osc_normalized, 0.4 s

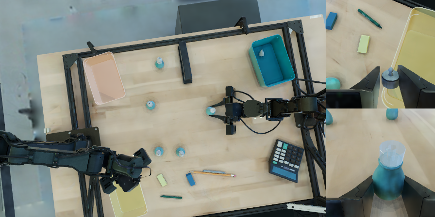R 55 -72 26, 14 87 -47, 99 -16 1, 28. L -141 263 116, -53 -29 -80, -47 88 -1, 19. Camera 34 131 1009, 6 -1 -100, -15 -99 0

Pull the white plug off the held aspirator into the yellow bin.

[0.000, 0.000, 0.000, 0.000, 0.000, 0.000, 0.62, -0.159, 0.253, -0.143, 0.101, -0.229, -0.228, 0.87]
